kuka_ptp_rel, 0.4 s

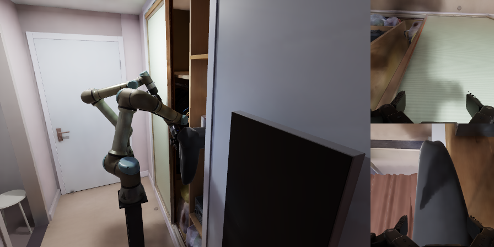R joints 122 -69 99 -69 -140 147, 393 -137 1185, -1 -91 -41, 100 0 -2, 87. L joints 73 -126 112 -103 -83 -15, 370 363 1417, 46 -1 -89, -1 100 -1, 88. Camera -60 -1345 1765, 35 89 -29, 93 -36 0

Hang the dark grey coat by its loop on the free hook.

R: PTP_REL {A1 -1.96, A2 -1.06, A3 3.39, A4 -4.25, A5 -1.15, A6 -2.66}
